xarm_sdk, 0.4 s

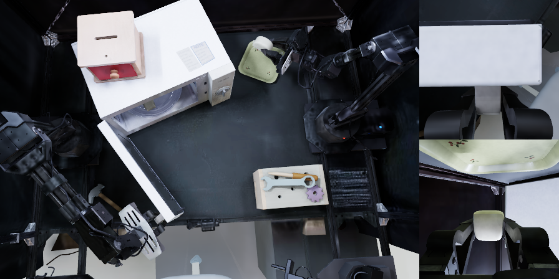R 295 -243 99, 57 78 -26, -80 60 1, 30. L -285 139 167, 20 -29 -94, -83 -56 -1, 17. Camera -239 -10 1010, 21 -1 -98, -6 -100 0
right.set_servo_cartesian([295.2, -243.2, 98.8, 178.1, 74.8, -128.4])
right.set_gripper_position(410)
left.set_servo_cartesian([-285.4, 138.7, 167.1, -179.5, -20.6, -56.1])
left.set_gripper_position(233)

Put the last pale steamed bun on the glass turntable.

right.set_servo_cartesian([293.4, -242.2, 99.9, 179.2, 74.8, -127.1])
right.set_gripper_position(257)
left.set_servo_cartesian([-287.4, 140.6, 165.3, -179.3, -20.4, -56.4])
left.set_gripper_position(0)
